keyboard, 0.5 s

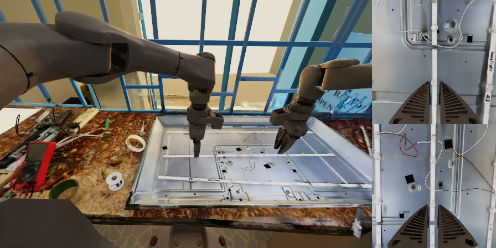R 431 494 488, 0 100 0, -3 0 100, 23. L 51 508 476, 0 100 0, 3 0 -100, 23. Base. Camera 545, 1 59 81, 100 -1 0

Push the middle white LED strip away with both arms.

R> f12 s3 L> a1 f8 s3 x1
